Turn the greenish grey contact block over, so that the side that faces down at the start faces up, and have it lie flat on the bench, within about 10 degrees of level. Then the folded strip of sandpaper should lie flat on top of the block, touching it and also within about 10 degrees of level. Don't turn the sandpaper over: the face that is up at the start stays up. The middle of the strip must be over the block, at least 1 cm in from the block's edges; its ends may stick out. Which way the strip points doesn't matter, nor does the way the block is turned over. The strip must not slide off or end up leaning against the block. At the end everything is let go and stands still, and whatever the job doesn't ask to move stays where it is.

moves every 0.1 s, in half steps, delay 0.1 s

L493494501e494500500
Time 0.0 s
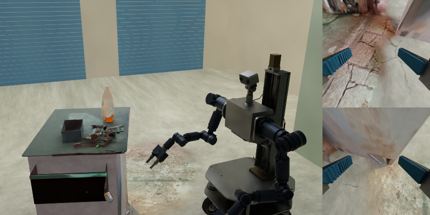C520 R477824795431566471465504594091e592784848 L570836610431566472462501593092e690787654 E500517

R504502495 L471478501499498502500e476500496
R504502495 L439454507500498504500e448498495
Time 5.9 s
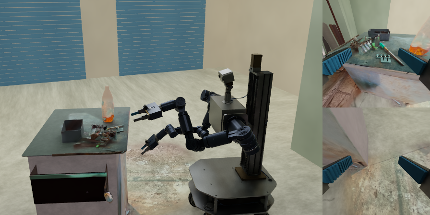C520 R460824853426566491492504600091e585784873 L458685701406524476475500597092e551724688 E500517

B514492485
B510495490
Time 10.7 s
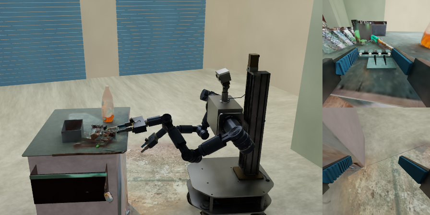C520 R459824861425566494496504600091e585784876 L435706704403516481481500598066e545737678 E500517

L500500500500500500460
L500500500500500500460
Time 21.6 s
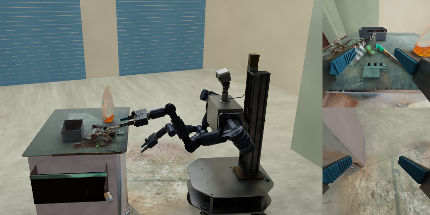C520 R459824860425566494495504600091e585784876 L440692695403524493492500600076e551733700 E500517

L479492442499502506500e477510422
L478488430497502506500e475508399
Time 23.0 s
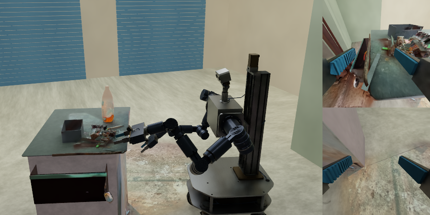C520 R459824860425566494496504600091e585784876 L441693638404528497497501600076e557724623 E500517

hold
hold
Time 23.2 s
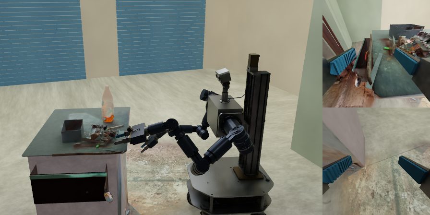C520 R459824860425566494495504600091e585784876 L442693637404528497497501600076e558723621 E500517

hold
hold
L494510501502504500460
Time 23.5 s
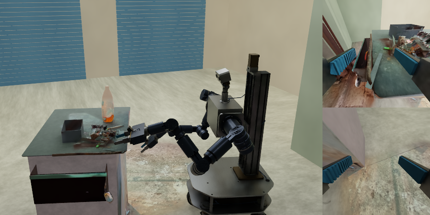C520 R459824860425566494495504600091e585784876 L442693637404528497497501600076e558723621 E500517

L488522503502508500460
L486526503500510498469
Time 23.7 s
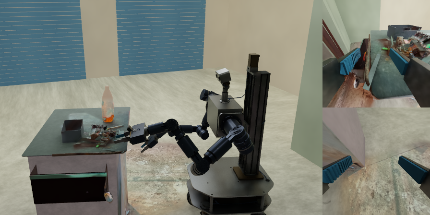C520 R459824860425566494495504600091e585784876 L441693639404527500500500600049e558724621 E500517

L488522501500510498487
L490518501500508500495
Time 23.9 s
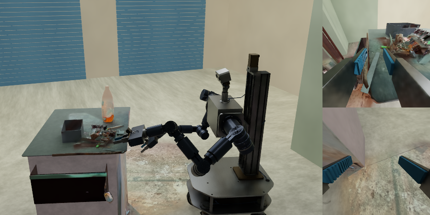C520 R459824860425566494495504600091e585784876 L439696639404528504504500600031e559725621 E500517

L490518501500508500500
L490518501500506500500
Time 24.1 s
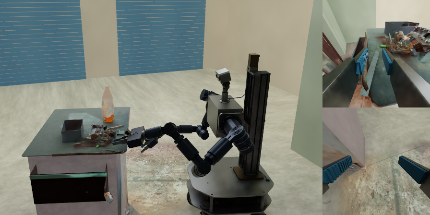C520 R459824860425566494495504600091e585784876 L438698640404528507507500600028e559725620 E500517

L492514499500504500500
L494512499500506500500
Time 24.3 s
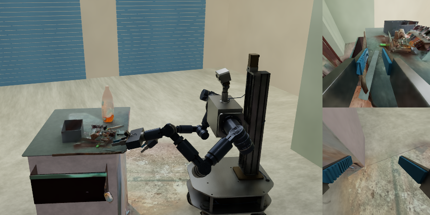C520 R459824860425566494495504600091e585784876 L437700640404528509509500600028e560726620 E500517

L494512501
L494512499502504500500
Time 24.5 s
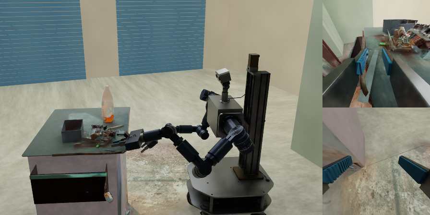C520 R459824860425566494495504600091e585784876 L437701640405528511511500599027e560726619 E500517

L496510500
L496508500500504500500
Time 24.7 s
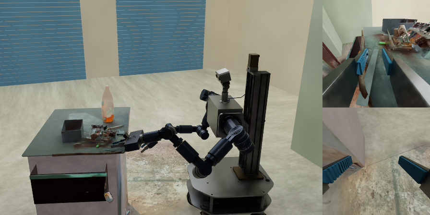C520 R459824860425566494495504600091e585784876 L436702640405528512513499599027e561727619 E500517

L496508502
L496508500e497506508
